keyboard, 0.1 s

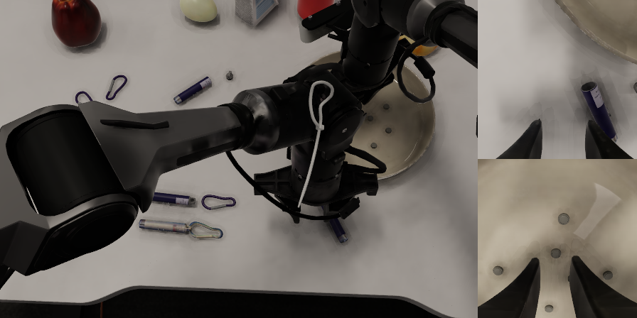R 147 677 397, 0 100 -2, 86 1 51, 21. L 78 678 230, 3 99 -15, 100 -4 -2, 29. Camera 715, -2 91 41, 100 2 0

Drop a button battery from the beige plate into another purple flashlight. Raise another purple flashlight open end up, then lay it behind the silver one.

L> d2 q2 x1
